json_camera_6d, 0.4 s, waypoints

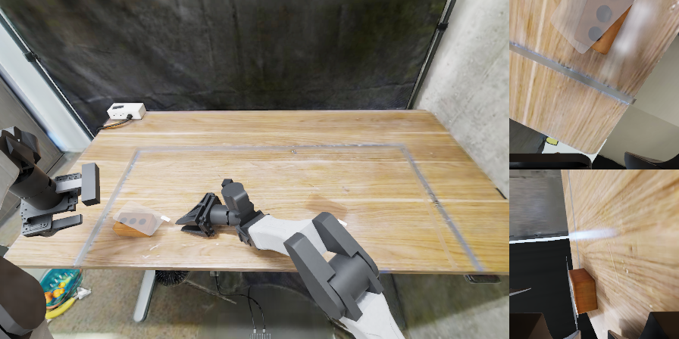R -203 159 672, -92 2 38, 28 73 62, 29. L -483 116 558, -14 54 83, 33 82 -47, 74. Camera 627, -2 -69 -73
{"right": {"position": [-0.203, 0.159, 0.672], "rotation": [0.267, -0.680, 0.683, 0.275, 0.733, 0.622], "gripper": 0.029}, "left": {"position": [-0.483, 0.116, 0.558], "rotation": [0.932, -0.210, 0.295, 0.333, 0.815, -0.474], "gripper": 0.074}}

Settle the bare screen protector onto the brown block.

{"right": {"position": [-0.192, 0.129, 0.642], "rotation": [0.279, -0.693, 0.665, 0.236, 0.721, 0.652], "gripper": 0.030}, "left": {"position": [-0.483, 0.116, 0.558], "rotation": [0.932, -0.210, 0.295, 0.333, 0.815, -0.473], "gripper": 0.074}}
